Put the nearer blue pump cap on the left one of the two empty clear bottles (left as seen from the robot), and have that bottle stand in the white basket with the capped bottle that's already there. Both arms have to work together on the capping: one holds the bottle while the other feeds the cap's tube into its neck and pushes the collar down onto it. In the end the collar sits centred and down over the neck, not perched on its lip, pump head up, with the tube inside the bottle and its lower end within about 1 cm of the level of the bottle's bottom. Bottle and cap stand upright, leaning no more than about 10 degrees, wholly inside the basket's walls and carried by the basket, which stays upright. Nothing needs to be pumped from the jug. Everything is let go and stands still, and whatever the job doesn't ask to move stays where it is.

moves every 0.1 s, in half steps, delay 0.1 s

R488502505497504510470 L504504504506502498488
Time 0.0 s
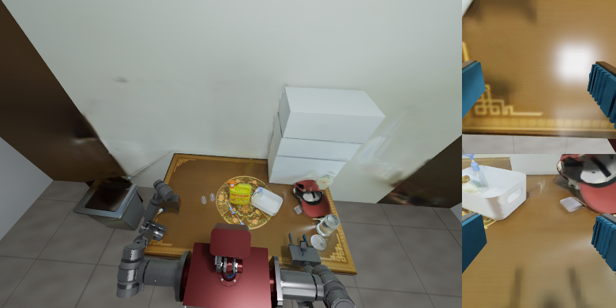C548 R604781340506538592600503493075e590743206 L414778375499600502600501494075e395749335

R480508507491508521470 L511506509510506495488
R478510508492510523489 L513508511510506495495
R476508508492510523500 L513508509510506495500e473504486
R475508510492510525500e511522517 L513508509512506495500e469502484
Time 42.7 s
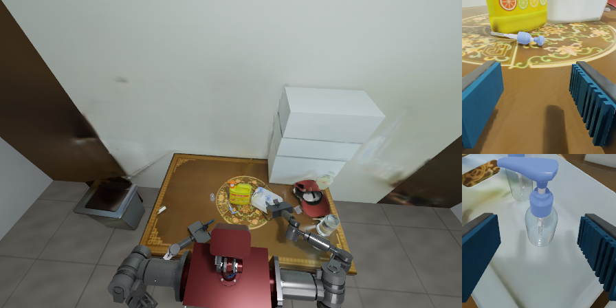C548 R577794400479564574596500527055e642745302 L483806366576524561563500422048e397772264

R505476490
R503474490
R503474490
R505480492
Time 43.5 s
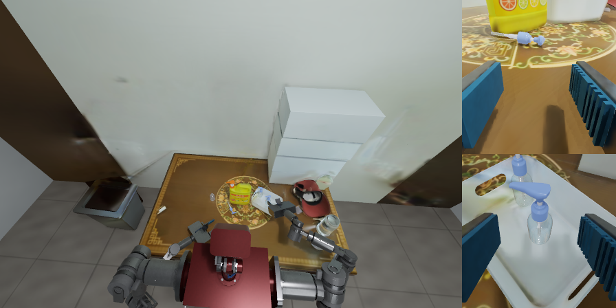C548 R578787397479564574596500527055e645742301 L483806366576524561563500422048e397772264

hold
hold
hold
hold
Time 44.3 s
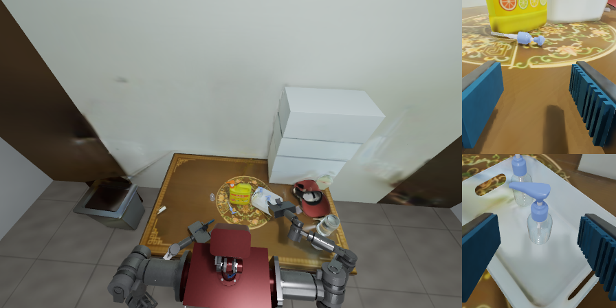C548 R579787397479564574596500527055e645742301 L483806366576524561563500422048e397772264

hold
hold
hold
hold
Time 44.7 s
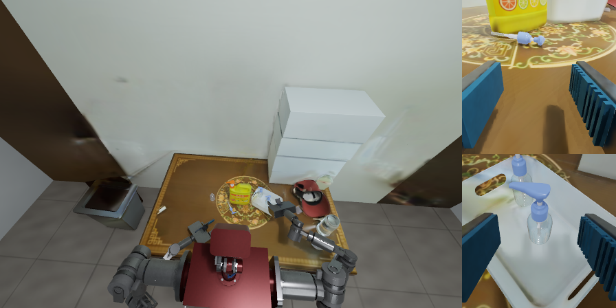C548 R579787397479564574596500527055e645742301 L483806366576524561563500422048e397772264

done
